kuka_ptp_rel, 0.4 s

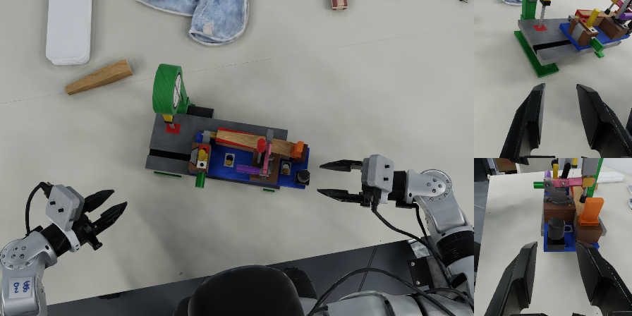R joints 7 -72 1 0 59 -16 65, 223 -179 108, 35 90 -26, 93 -37 0, 35. L joints -7 64 19 -13 -52 41 -57, 263 180 112, 46 -78 -42, -77 -59 25, 30. Camera 81 8 926, 25 -5 -97, -21 -98 0

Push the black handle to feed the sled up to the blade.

R: GRIP(36.1)
L: PTP_REL {A1 0.24, A2 -0.20, A3 0.10, A4 0.57, A5 0.46, A6 -0.36, A7 -0.09}
L: GRIP(30.0)
